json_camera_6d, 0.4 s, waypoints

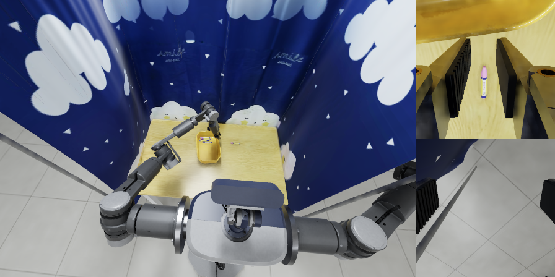R 594 85 829, -3 55 83, 81 -48 34, 74. L 76 -16 1250, 27 47 84, 5 -88 47, 20. Camera 1154, 0 -53 -85
{"right": {"position": [0.594, 0.085, 0.829], "rotation": [-0.588, -0.682, 0.435, 0.808, -0.479, 0.343], "gripper": 0.074}, "left": {"position": [0.076, -0.016, 1.250], "rotation": [-0.962, 0.087, 0.258, 0.047, -0.881, 0.472], "gripper": 0.020}}

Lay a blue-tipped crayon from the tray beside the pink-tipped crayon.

{"right": {"position": [0.594, 0.085, 0.829], "rotation": [-0.588, -0.683, 0.434, 0.809, -0.478, 0.343], "gripper": 0.074}, "left": {"position": [0.056, -0.014, 1.255], "rotation": [-0.962, 0.097, 0.253, 0.042, -0.868, 0.494], "gripper": 0.021}}
